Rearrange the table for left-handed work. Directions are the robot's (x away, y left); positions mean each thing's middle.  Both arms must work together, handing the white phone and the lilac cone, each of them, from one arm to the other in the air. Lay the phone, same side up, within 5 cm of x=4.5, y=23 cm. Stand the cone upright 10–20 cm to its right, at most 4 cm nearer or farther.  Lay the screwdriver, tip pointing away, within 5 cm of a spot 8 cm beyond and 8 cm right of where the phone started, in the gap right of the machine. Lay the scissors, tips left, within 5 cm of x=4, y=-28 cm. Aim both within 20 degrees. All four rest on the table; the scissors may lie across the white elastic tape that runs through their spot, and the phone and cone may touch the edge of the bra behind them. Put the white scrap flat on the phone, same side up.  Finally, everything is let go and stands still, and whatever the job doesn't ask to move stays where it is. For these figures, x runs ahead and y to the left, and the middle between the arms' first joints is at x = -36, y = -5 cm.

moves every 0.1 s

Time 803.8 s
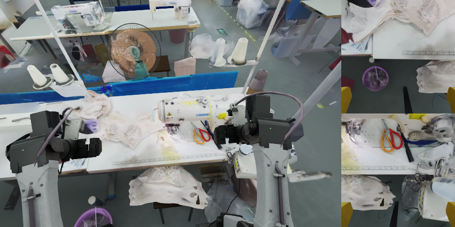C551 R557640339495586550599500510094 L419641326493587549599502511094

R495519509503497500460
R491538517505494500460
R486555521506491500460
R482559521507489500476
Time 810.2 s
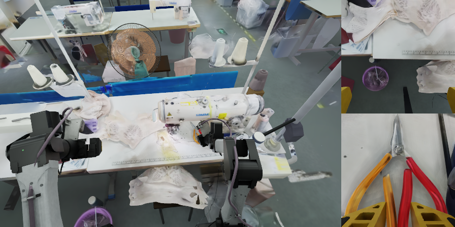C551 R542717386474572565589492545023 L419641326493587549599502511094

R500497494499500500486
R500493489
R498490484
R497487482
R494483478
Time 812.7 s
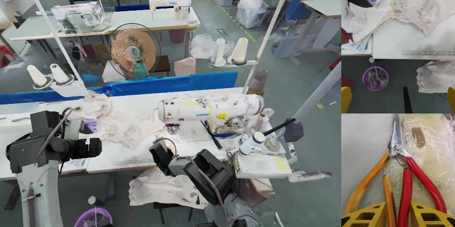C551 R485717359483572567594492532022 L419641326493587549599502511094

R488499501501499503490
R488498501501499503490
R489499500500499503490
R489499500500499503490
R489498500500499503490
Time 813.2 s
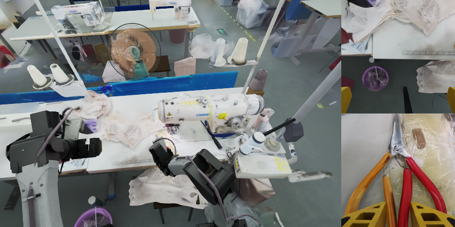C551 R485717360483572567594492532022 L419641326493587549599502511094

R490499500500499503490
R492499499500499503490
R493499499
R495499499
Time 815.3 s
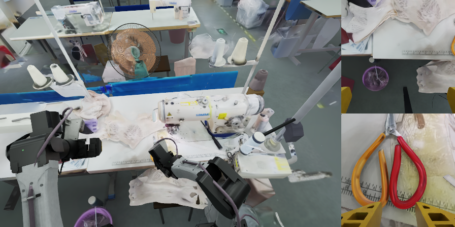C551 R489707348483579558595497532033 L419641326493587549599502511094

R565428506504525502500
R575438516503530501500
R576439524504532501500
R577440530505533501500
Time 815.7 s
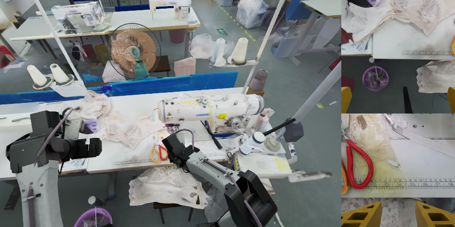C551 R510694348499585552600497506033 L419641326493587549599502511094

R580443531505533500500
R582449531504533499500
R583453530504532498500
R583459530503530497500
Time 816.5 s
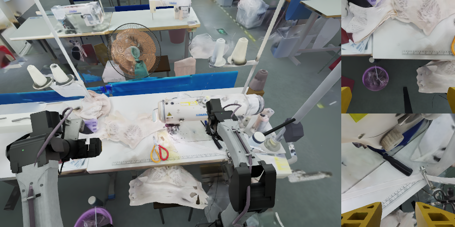C551 R559678365527591532583495445033 L419641326493587549599502511094

R587482521499522494500
R585489517500518495500
R582493513500514495500
R577499506500509496500
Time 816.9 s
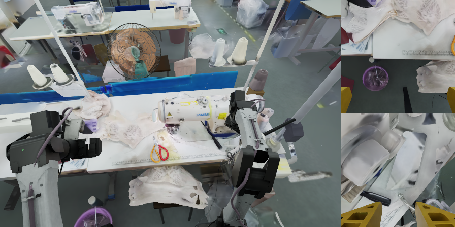C551 R583679371531592524569495428033 L419641326493587549599502511094

R573503503501504497500
R572514504501498499500
R572521506500493501500
R560525507498488503500
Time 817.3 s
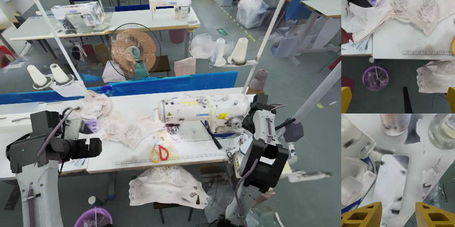C551 R604688373526594523567500426033 L419641326493587549599502511094

R547525509497484503500
R530509508499486500500
R519495506501490497500
R515485502502494494500
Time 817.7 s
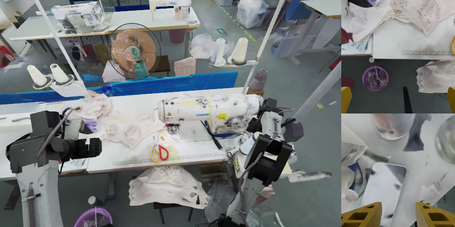C551 R610696376516596523575504434033 L419641326493587549599502511094

R516484500501497493500
R517486498501499493500
R518486497501499493500
R516489496500500494500
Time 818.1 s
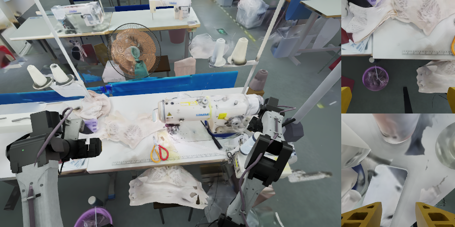C551 R611695376516596525576504436033 L419641326493587549599502511094

R513490496500501494500
R508492498500501495500
R503495498
R501495499
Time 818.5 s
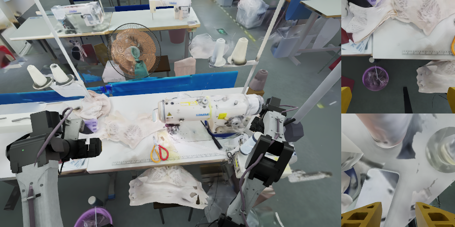C551 R614694375520595523576500435033 L419641326493587549599502511094

R500495500
R499495500
R499495501
R499495500
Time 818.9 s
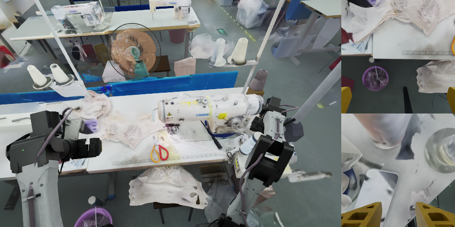C551 R614694375521595523576499435033 L419641326493587549599502511094

R499496500
R499497500
hold
R499502500
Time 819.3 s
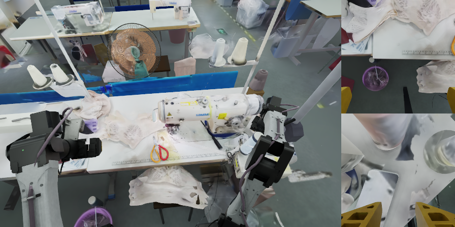C551 R614692376521595524576500435033 L419641326493587549599502511094

R499502500
R499502500
R499502500
R499502500
R499502500
R499502500
R499502500
R503507502499498502539
R507513505498496503539
R511519509498493504518
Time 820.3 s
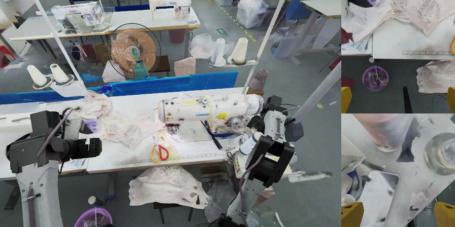C551 R615691377521594526577500436071 L419641326493587549599502511094

R515527511496490505500
R514532510493488506500
R513531512493487505500
R514525516494484502500
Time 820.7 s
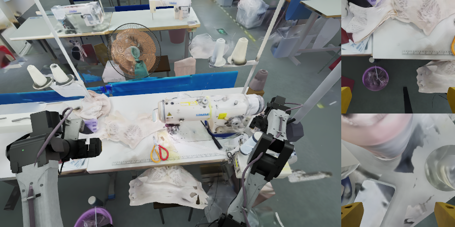C551 R620697380516596523583500444071 L419641326493587549599502511094

R515521518495481499500
R515520519497480497500
R514521518498479495500
R511521516499481496500
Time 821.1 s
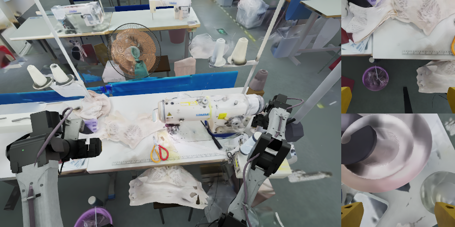C551 R625699386516596525591495460071 L419641326493587549599502511094

R508519516500482496500
R506517516502484497500
R504516516503486498500
R501516513502490500500
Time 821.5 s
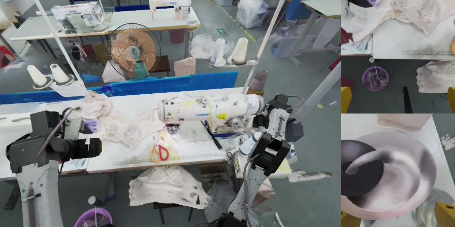C551 R628700389518594529596490473071 L419641326493587549599502511094

R498516509501494502500
R498516507500496503500
R497517506500497503500
R497517506500498503500
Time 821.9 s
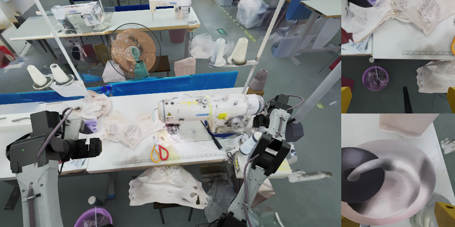C551 R628700390518594530596489476071 L419641326493587549599502511094

R497517505500498504500
R497515503499499503500
R498510501
R500502500
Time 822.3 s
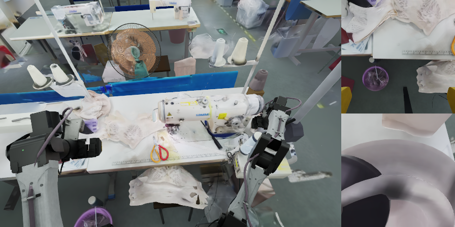C551 R628704391515594530597493477071 L419641326493587549599502511094

R501498500
R501498500
hold
hold
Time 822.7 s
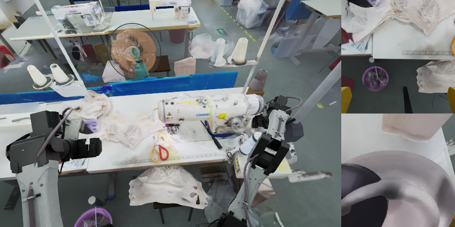C551 R628703391515594531597492477071 L419641326493587549599502511094

R500502497
R499502498
R500502498
R500502498
R500502499
R500502499
R501502502501498500500
R501503504502496499500
R501503507503494499500
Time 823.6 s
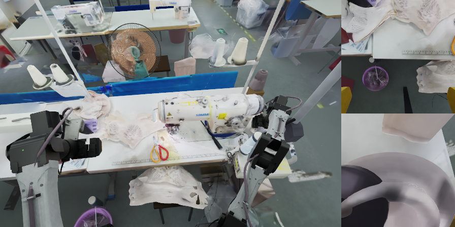C551 R628703392516593532597491478071 L419641326493587549599502511094

R501505507503493499500
R499506507503493499500
R499507508503492500500
R498507506502493500500
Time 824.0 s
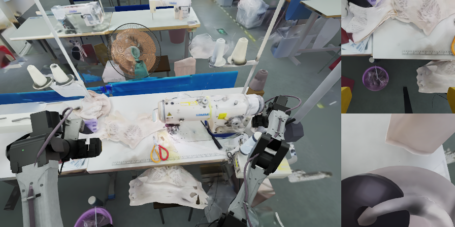C551 R629704394516592536598489484071 L419641326493587549599502511094

R499505508503493500500
R499503506503495501500
R499503503502496501500
R498502503502497501500
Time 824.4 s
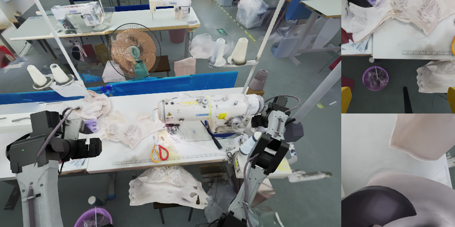C551 R629704396515591538599489487071 L419641326493587549599502511094

R498502503502498501500
R498502502502498502500
R498503501
R497503500
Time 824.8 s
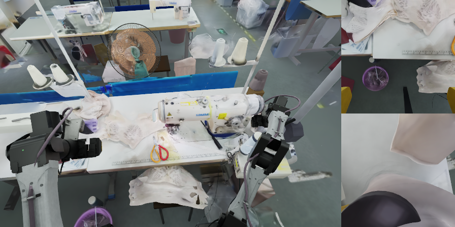C551 R629705397514591540599489488071 L419641326493587549599502511094

R497502500
R498500500
R498500500
R498499500
R498500500
R498499500
R498499500
R498500500
hold
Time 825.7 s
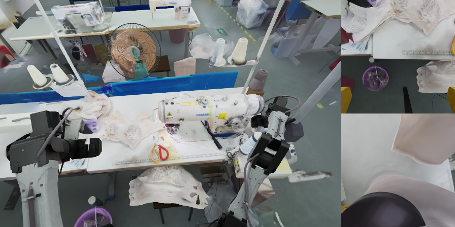C551 R629705397514591540599490489071 L419641326493587549599502511094

hold
hold
hold
R500500499499500499494
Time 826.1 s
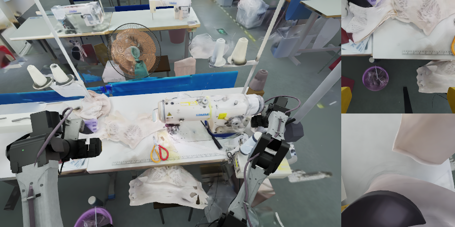C551 R628705397513591540599491489070 L419641326493587549599502511094

R500500499499500499494
R501500499499500499488
R501500499499500499488
R501500499499500499488
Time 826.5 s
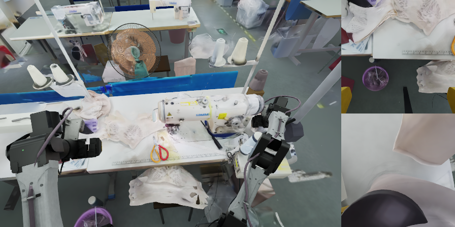C551 R628705397512591541599491489064 L419641326493587549599502511094

R502500499499501499494
R501499495498503499494
R501498492496505499494
R500496488495508500504
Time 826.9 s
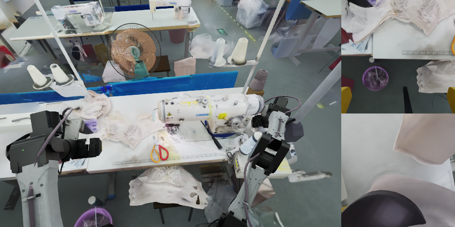C551 R628705396512591540599492489063 L419641326493587549599502511094

R499494485494510500500
R498492484493512500500
R498491484494513499500
R498490485495514499500
